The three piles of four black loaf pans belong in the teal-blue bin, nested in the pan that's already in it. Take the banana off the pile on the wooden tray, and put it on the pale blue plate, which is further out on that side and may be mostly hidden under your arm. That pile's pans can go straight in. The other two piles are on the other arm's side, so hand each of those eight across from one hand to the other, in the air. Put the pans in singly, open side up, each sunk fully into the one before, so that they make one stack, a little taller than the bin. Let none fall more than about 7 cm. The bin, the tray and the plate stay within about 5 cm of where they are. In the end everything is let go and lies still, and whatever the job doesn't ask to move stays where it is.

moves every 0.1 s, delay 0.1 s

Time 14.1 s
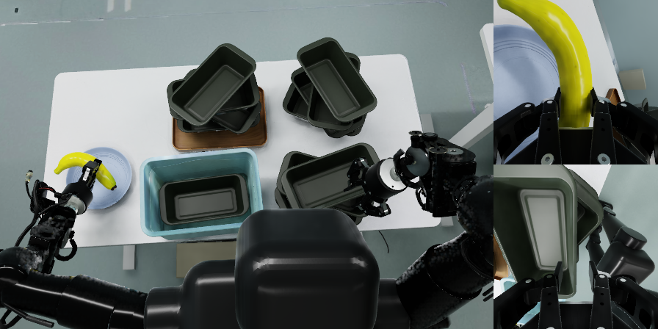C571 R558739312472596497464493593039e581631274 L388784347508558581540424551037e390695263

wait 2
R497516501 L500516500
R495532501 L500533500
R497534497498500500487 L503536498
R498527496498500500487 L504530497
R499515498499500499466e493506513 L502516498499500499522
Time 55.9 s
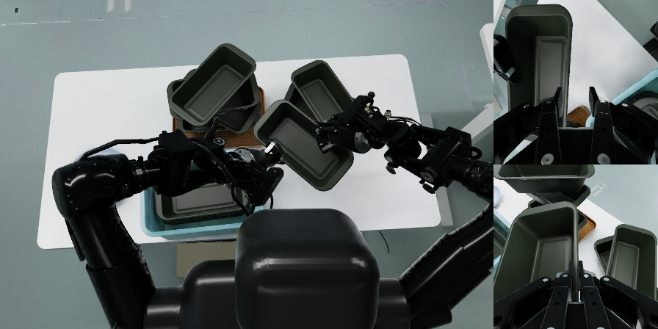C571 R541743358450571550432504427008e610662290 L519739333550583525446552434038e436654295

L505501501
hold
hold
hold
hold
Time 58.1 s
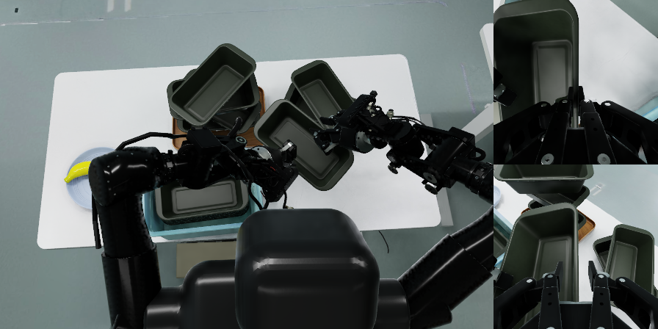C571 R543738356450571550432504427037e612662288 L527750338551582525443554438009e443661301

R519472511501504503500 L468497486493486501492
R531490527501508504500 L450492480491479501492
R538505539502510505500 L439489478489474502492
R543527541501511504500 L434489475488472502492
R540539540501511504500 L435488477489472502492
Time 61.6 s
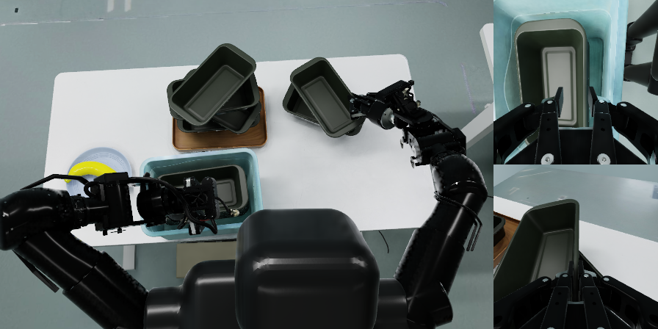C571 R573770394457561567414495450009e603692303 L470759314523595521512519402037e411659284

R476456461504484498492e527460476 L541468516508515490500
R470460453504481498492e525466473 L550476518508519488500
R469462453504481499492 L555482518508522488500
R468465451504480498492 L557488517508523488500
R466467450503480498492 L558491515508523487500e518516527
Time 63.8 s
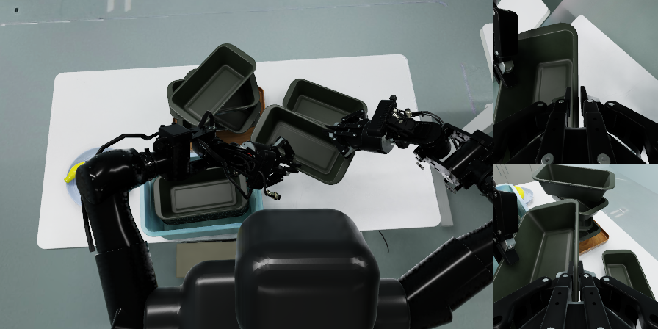C571 R548743355431560540454505412008e617668286 L530750336575566507461553425012e435676305

L500501499500500500492
L500500499500500500492
L500500499500500500492
R500499500500501501531
R501499500500501501531
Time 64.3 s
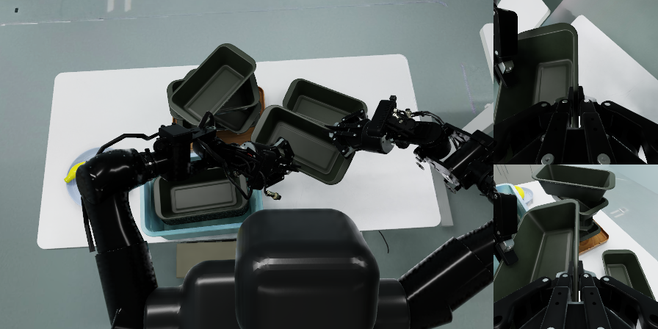C571 R548742355431560540453505412011e617668286 L530750336575565508461553425008e435676305

R501500499499500500524
R500501499499499500506
R502489495
R505477490
R507469490 L487498497499495500492
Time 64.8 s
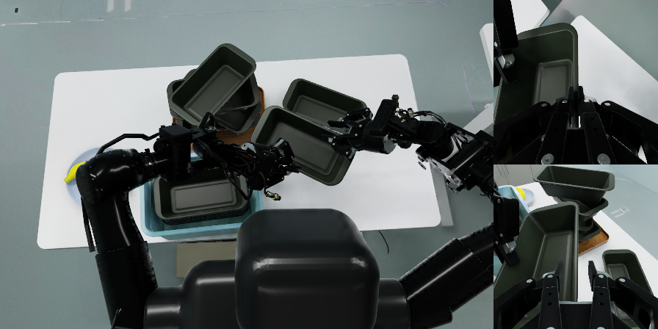C571 R549740354431560540453504412037e618667284 L530750336575566507461553425008e433675304

R508469490 L473496492497491500492
R506486497498508504500 L456493487495486500492
R505503505496515508500 L447490484494482500492
R506519508491522511500 L442488481493481500492
R507524510488527514500 L443486480493482500492
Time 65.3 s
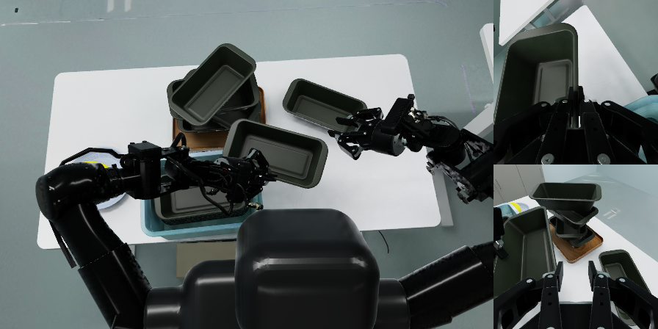C571 R551733353433556548440497420037e622666277 L512748329572567517477546414008e418671295

R507527509487529515500 L443485480492482501492
R507527509487529515500 L443484479490483501492
R505528508488528516500 L443488481488484501492
R504528509488529516500 L443491484488484500492
R503529508487528515500 L452496489489487500492
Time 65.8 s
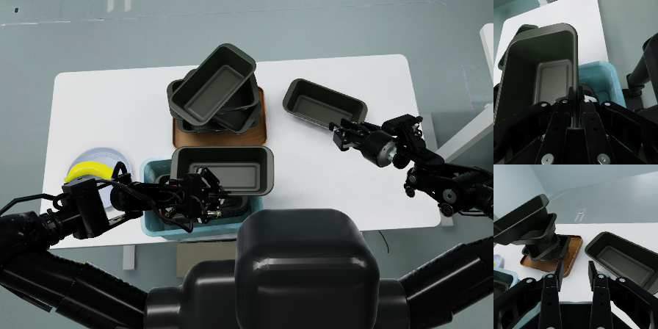C571 R555744360450551570414463465037e621672281 L483744317564574522502527404008e399666271

R502528508487528515500 L462499494489489499492
R502528509487528516500 L479500499494494499492
R502528508488528516500 L493499502
R503527509489527515500
R502527509488527515500e490530515
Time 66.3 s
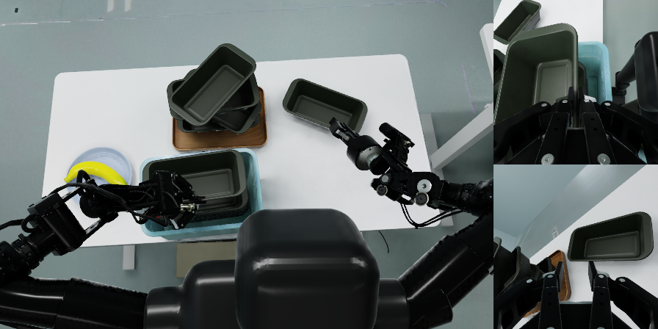C571 R558757367477557579428435527037e616682292 L470744314561576521514515402008e393668258

R502525509489526514500e490531513
R502526508489525514500
R503526509488524515500
R500515505494515508500
R501514505495517507500e493588475
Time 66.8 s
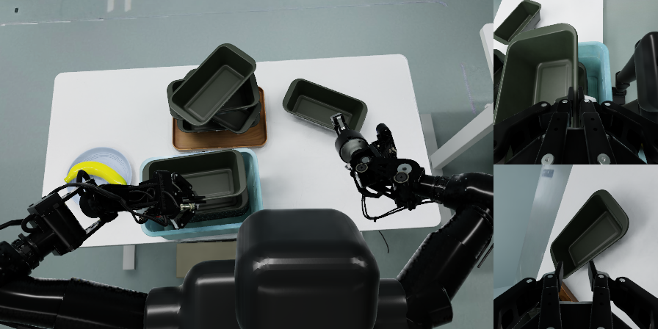C571 R559767372494568573461431561037e611696296 L470744314562576521514516402008e393668258

R505521509492523514500e487597472
R515526504491524514500e487580474
R522527497491518509500e491549480
R508519492495506503500
R498503499
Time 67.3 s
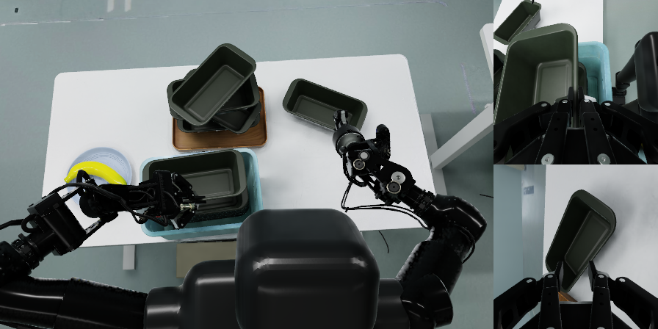C571 R561772375500573569484432572037e608718290 L470744314562576521514516402008e393668259

hold
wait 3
R498509498495502504500 L499516501501500500492
R496517496491504507500 L499532502502500500492
R496522498487509512500 L499549498
R496524499484512515500e489498511 L500556496
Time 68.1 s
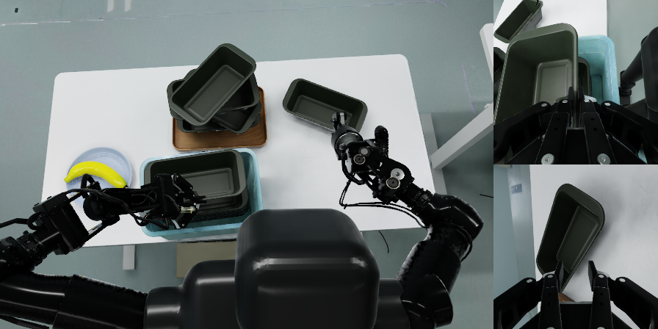C571 R560777374498579561493439579037e606719291 L470752316562575524514519403008e394669262

R502517506486517516500e489497512 L500546494
R507508512489520516500 L501532494
R509501515493518513500 L501515496499501501538
R508498513495516510500 L500506497500500501538
R504498507497509506500e499491507 L500501499500500500530
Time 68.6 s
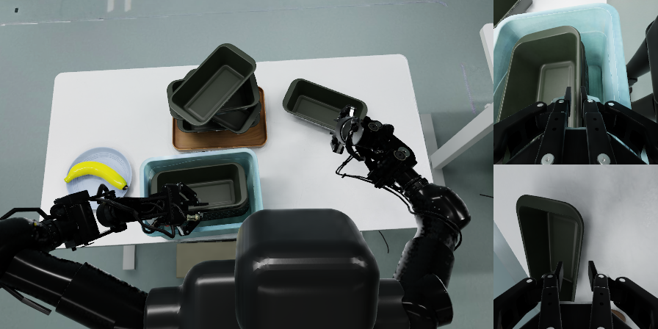C571 R564783379491589546534460585037e601718296 L470767315561576523514518403035e396673272

R500499502499502502500e503488505 L499501498499500500511
R504498502 L499486499
R502498502 L499470499
L508461506502500500492
Re504489503 L514461510503500500492
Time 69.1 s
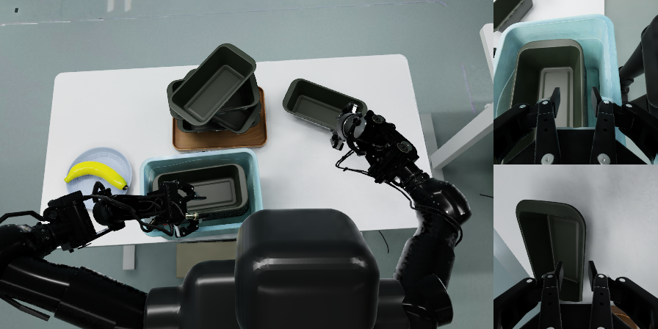C571 R564783380491589545536461585037e601715297 L471758315561576522514517402043e397670271

Re504487504 L533465517503502500495
R504497502 L547469524503503501500
L556476526504505502500
R500502498 L559481527504505503500e538494548
Re503487504 L561485527503505503500e543497546
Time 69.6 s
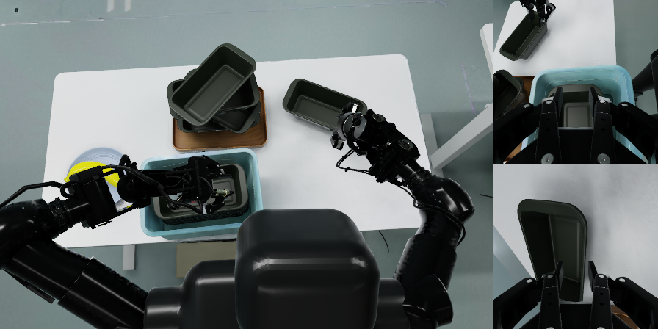C571 R564782380490589545536461585037e602713298 L490744326561576525512522403038e405665279

Re503485505 L562487526502504502500
R503497503 L561488525503504502500
L562486526504504502500
R500502499 L552489521503504502500
L543492516502504501500
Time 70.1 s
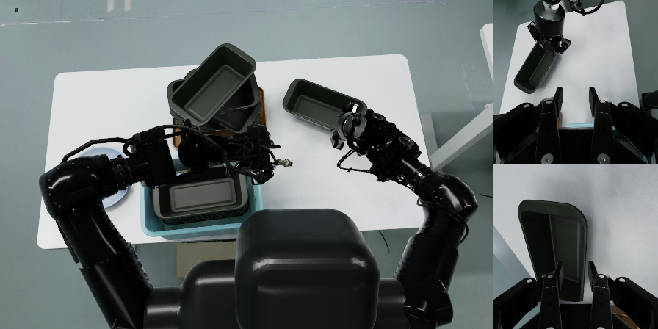C571 R564782380490589545536461585037e602710299 L519736341560576526507527404038e427663297

Re502488504 L523497507
Re502489503 L509500500
R502498502 L501501498
hold
R499502497
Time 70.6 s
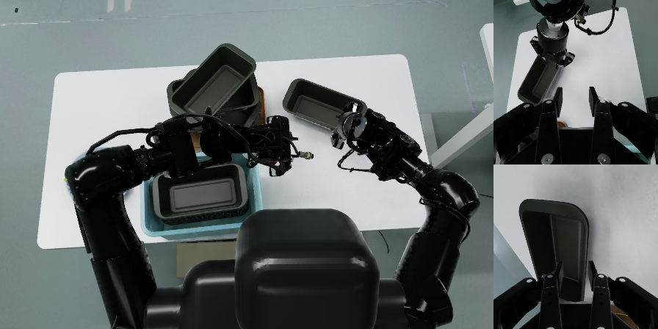C571 R564782381491588546536460584037e603708300 L527734344560576525504529404038e436663301

R499501498
hold
hold
hold
hold
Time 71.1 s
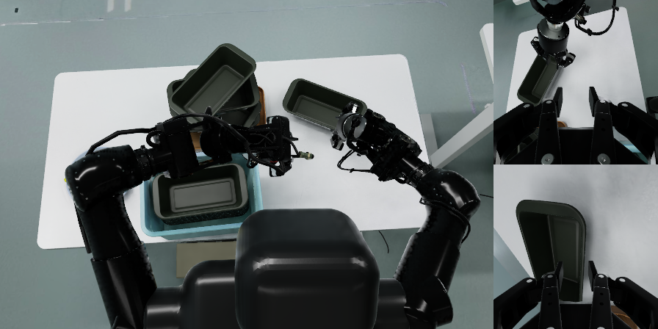C571 R564783380491589545536461585037e602708301 L527734344560576525504528404038e436663301

R499516503
R499532506
R497535503499500500489
R496528501499500500489
R497515501500500500466
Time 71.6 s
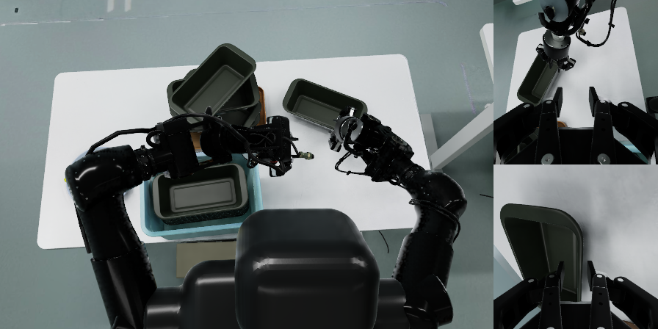C571 R564793382490589545537461584028e598712301 L527734344560576525504528404038e436663301

R498506499500500500472
R499501500500499500485e500494503
R499501500500499500493e500493504
R500487498500499500493
R499474497500500500493
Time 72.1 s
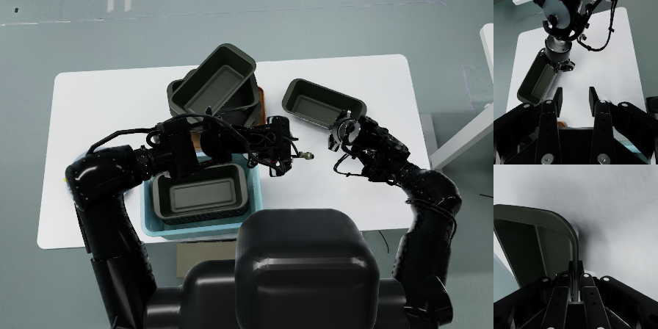C571 R563794382490589545536461585008e597711302 L527734344560576525504528404038e436663301

R493461490500496500493
R487455480500491500493
R483452470500488501493
R483451465501487500493e525457491
R481452462500486500493e520453490
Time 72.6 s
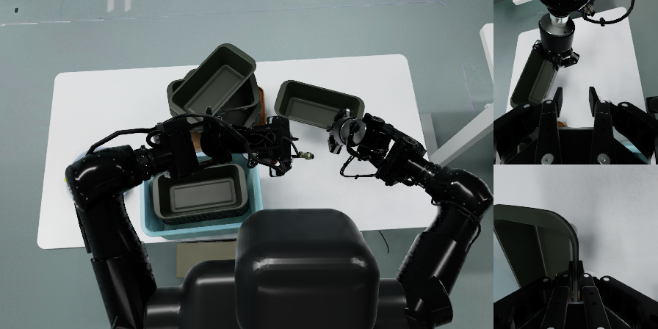C571 R556775371484589543525462589008e607700299 L527734344560576525504528404038e436663301

R483450463501485499493
R482451462501486500493
R481454461500486500493
R484461469500488500493
R487468476500491500493
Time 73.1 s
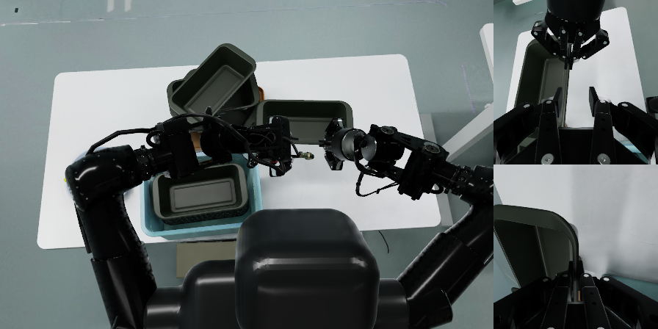C571 R546752352474589537501461592008e614681294 L527734344560576525504528404038e436663301

R494484486500496500493e501481494
R499495496
hold
hold
R501501498
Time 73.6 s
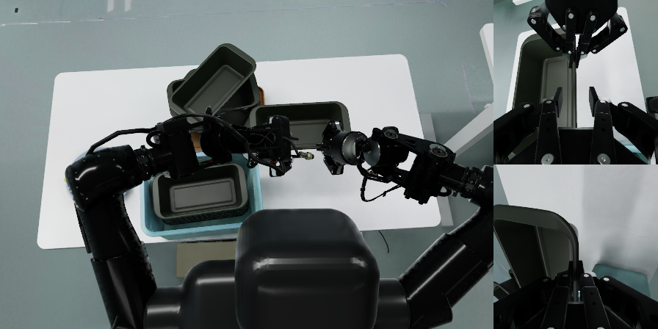C571 R544746347472589537495461592008e614675292 L527734344560576525504528404038e436663301

R501501498
hold
hold
hold
L504515504
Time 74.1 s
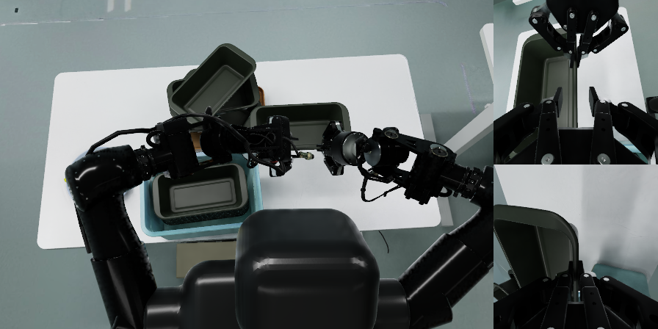C571 R544746347472589536496461592008e615674292 L527734344560576525504528404038e436664301

L508530508501499499500
L507534507500499500487
L506528504499500500487
L503514504500500500466
L500507501500500500472
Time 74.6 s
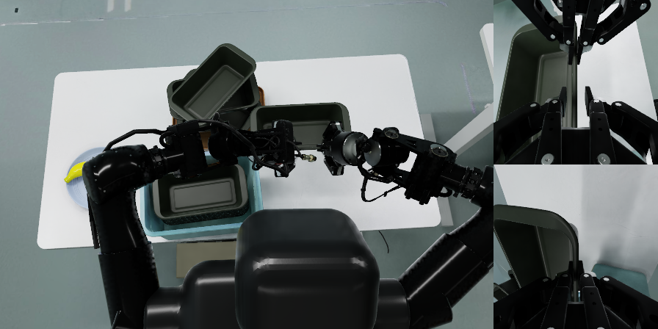C571 R544746347472589536496461592008e615674292 L530746346560576526505529404015e440670304

L500502501500500500485
L500502500500500500492
L500501500500500500492
L499501500500500500492
R499500501500500500531
R499500501500500500531
R500500500500500500524
